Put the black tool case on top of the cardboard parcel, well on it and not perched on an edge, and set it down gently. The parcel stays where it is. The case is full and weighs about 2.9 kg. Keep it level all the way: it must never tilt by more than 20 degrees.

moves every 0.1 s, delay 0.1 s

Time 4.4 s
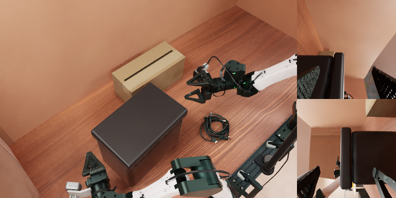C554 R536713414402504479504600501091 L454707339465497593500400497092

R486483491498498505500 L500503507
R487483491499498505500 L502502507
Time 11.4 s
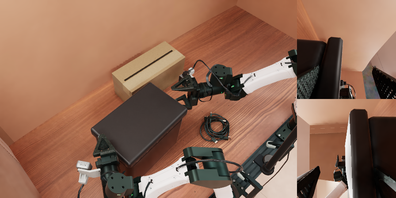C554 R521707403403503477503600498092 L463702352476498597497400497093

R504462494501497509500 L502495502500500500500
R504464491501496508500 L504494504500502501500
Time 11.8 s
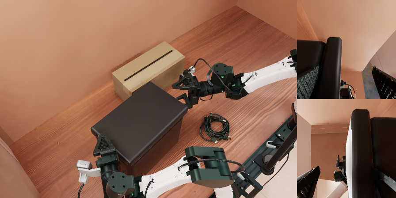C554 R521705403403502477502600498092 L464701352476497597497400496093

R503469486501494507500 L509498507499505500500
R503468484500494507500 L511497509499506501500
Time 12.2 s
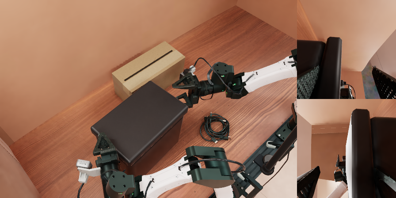C554 R521704403403502477502600498092 L464700352476497597497400496093

R502470484501494508500 L511500509499506500500
R502470484501494508500 L511500508499506500500
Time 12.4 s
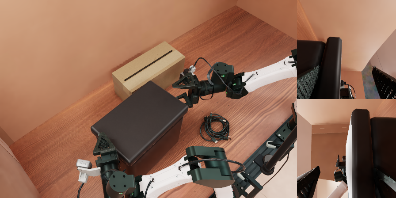C554 R521704403403502477502600498092 L464700352476497597497400496093

R502470484500494508500 L511501509499506499500
R502470484500494508500 L510502509499506499500
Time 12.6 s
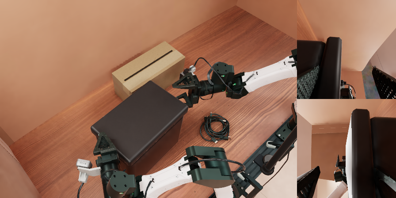C554 R521704403403502477502600498092 L464699352476497597498400496093

R502471484500494507500 L510502508499506499500
R502471484500494507500 L510502509499506499500
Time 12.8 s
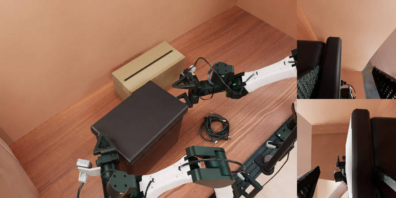C554 R521704403403502477502600498092 L464699352476497597498400496093

R502470484500494508500 L510502509499506498500
R502471484500494508500 L510503509498506498500
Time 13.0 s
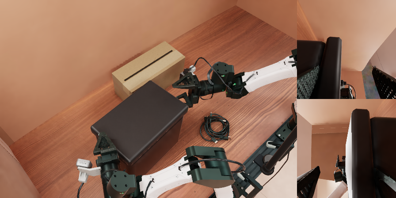C554 R521703403403502477502600498092 L464699352476497597498400496093

R502471484500494508500 L510503509498506498500
R502471484500494508500 L511501509498506501500
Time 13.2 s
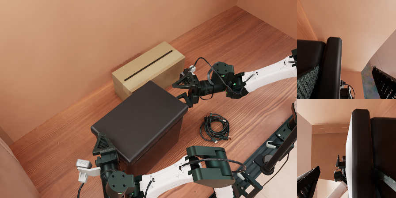C554 R521703403403502477502600498092 L464700352476498597495400496093

R502471484500494507500 L512500509499507503500
R502471484500494507500 L511500509499507502500
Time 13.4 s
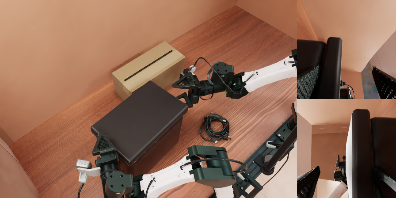C554 R521703403403502477502600498092 L464699352476498597496400497093

R502471484501493508500 L510504509499506499500
R503474484501494507500 L508509508499505496500
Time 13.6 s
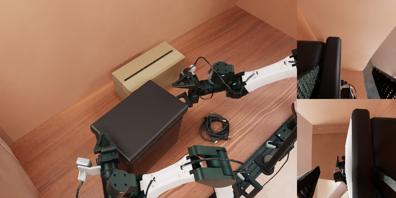C554 R521703403403501477502600498092 L464698352476497597500400497093

R503475484500494507500 L509508508499505497500
R503475484500494507500 L510505508499506499500
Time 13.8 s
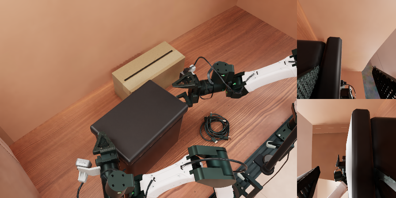C554 R521703403403501477502600498092 L464699352476498597497400497093

R503476484500494506500 L510503508499506500500
R503476484500494506500 L510504508499506500500
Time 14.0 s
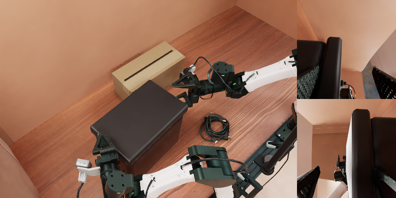C554 R521702403403501477501600498092 L464699352476498597497400497093

R503475484500494507500 L510504508499506499500
R503475484500494507500 L510504508499506499500
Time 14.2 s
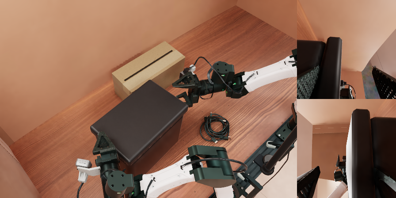C554 R521702403403501477501600498092 L464699352476498597497400497093

R503473483500493506500 L511501509499506499500
R503470482500493505500 L512498510499507498500
R503462481500493506500 L513490510499507499500
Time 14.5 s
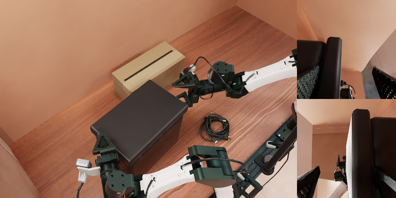C554 R521702403403501477502600498092 L464699352476498597496400497093

R504455480500492506500 L514482511499508500500
R504446481500492507500 L515471512499508501500
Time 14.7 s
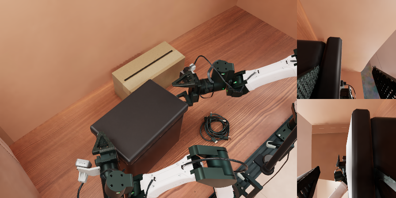C554 R521701403403503477503600498092 L463698352476498597495400497093

R505439481500492508500 L516464512499508501500
R506433484501493508500 L518457515498508501500
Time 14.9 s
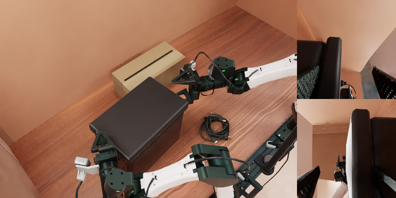C554 R520696403403503477504600498092 L463693352476497597496400496093

R506429487501493508500 L519453518498508501500
R507425492501493508500 L522447523498509503500
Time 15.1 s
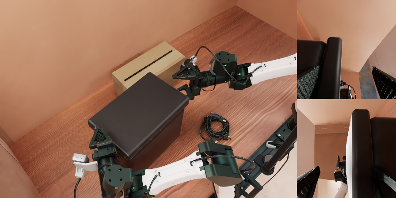C554 R521689403403503477504600498092 L463687352475498597493400496093

R507423496501493508500 L523443528498510505500
R503435499500493505500 L522446531498512505500
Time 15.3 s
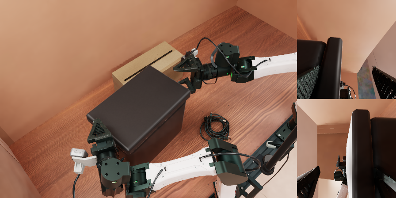C554 R520680405403503477504600498092 L463678354474498596492400496093

R499447501500493504500 L522451532498513505500
R496463497500493503500 L521464528498513505500
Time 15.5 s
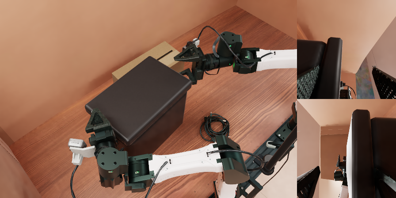C554 R521671408403503478504600498092 L464669357474499597492400497093

R494472505500493502500 L520471535499514505500
R491478514499494500500 L517474544499515503500
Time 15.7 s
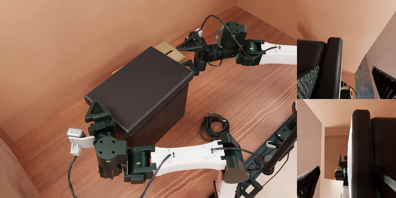C554 R522662410402501478502600499092 L464663360475499597493400497093

R490490523498494499500 L517480552499515502500
R487501527498495499500 L516489555499516502500
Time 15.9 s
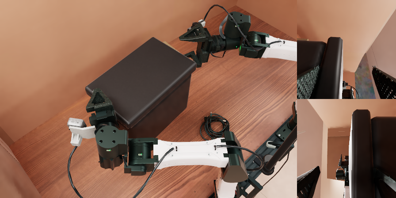C554 R524655415402500479500600499092 L466656366476499597495400497093

R484514523498495497500 L513503552499516501500
R481523523497496496500 L510513553499516498500
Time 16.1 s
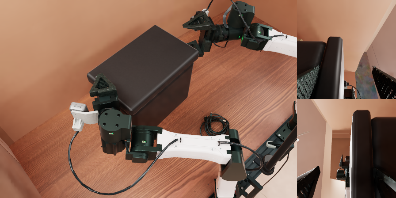C554 R526650422402497480497600500092 L468651373477498597498400497093

R480528525496496496500 L510516555499516498500
R480528524496497496500 L511515553499516499500
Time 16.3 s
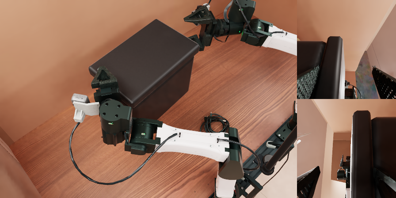C554 R527649427402497481497600500092 L468651379479498598498400497093

R481525526496497497500 L514510555500515500500
R483522527496498498500 L518506556500515501500
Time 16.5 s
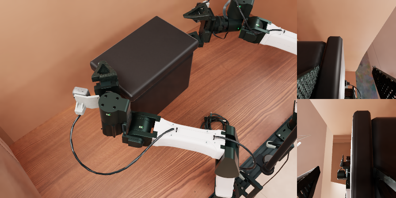C554 R527650433402497483497600500092 L467653386480498598497400498093

R483520526496499499500 L519503554500515502500
R484519528496500499500 L521503556501515502500
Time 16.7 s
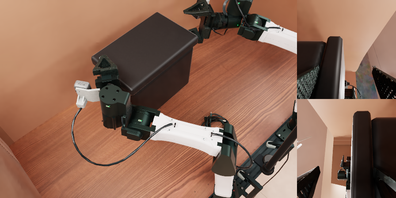C554 R528650439401496484496600500092 L468653392481498598497400497093

R483520529496500498500 L522503558501515503500
R482522528496500498500 L523505556501514502500
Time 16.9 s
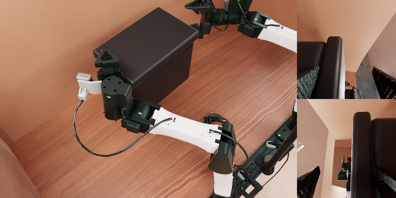C554 R529649445401495487495600500092 L468652398481497598498400497093

R481524530496501498500 L524505559501514503500
R481525532495501498500 L526504560501514503500
